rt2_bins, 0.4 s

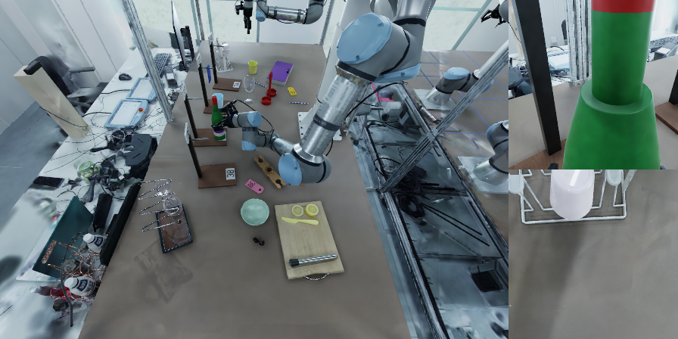R 518 -849 234, 5 -5 -100, 29 -96 6, 88. L 641 131 123, 74 -45 -50, -52 -86 0, 87. Camera 403 1107 996, 1 -59 -80, -100 -4 2

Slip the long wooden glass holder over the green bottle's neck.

0 128 128 128 128 128 128 0 110 139 144 128 128 128 1
